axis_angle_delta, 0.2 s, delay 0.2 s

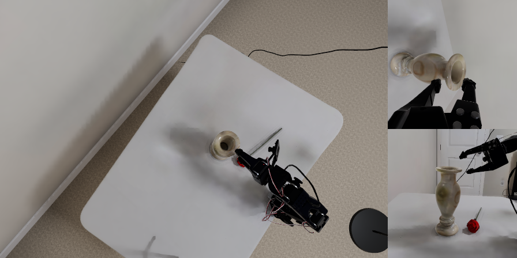R 207 11 216, 85 4 -52, 52 -12 84, 29. Camera 261 136 975, 12 -12 -99, -74 -68 0

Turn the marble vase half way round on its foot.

position: 0.3 -0.9 0.2; rotation: -0.92 0.07 0.40 16.5; gripper: 3.0
